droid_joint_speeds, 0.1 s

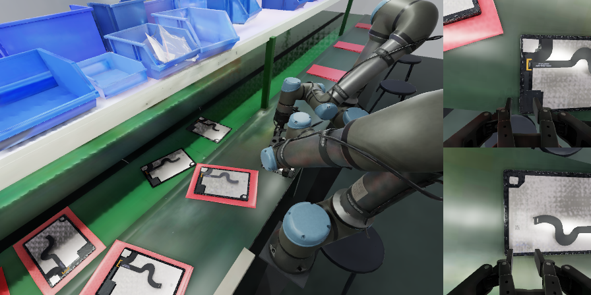R joints -46 -80 -149 -37 93 -146, 297 -181 32, -2 9 -100, -17 98 10, 39. L joints -125 -81 -148 -39 85 -45, 160 3 33, 1 -11 -99, 18 -98 11, 39. Camera 18 680 790, 43 -58 -69, -80 -60 0

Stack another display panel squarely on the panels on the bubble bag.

[-0.04, 0.06, -0.02, -0.05, 0.00, -0.07, 0.56, -0.05, -0.06, 0.06, -0.03, 0.00, -0.03, 0.56]
